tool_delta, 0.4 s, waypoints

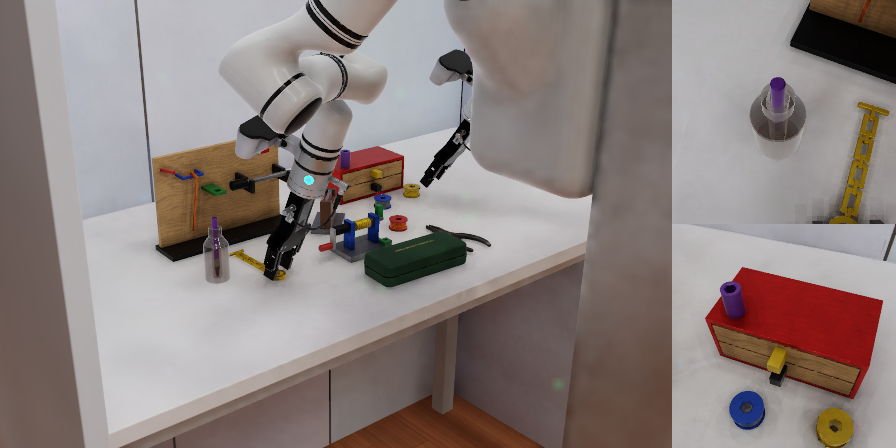R 180 529 1495, -45 85 28, 52 0 86, 43. L -85 557 1169, -30 94 16, 48 0 88, 35. Camera 578, 0 39 92, 100 0 0

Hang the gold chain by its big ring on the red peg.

R500500500500500500499 L503500506500500501499
